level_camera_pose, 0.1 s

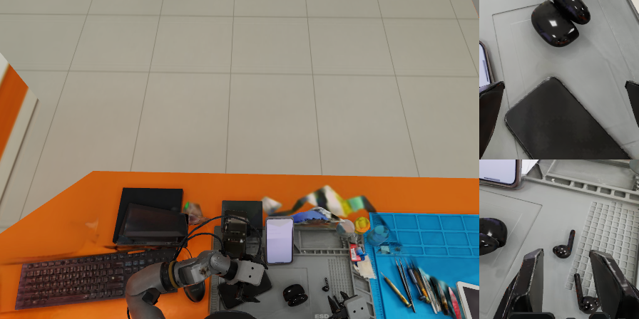R 248 1001 122, -28 57 77, 95 3 32, 32. L 48 994 157, 73 66 -19, -27 2 -96, 82. Camera 1066, -1 88 47, 100 1 0
R562750281472557577595503532032 L512749289573566481473502404082

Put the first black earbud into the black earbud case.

R562752280473557578595502531031 L516750289568568472460503408082
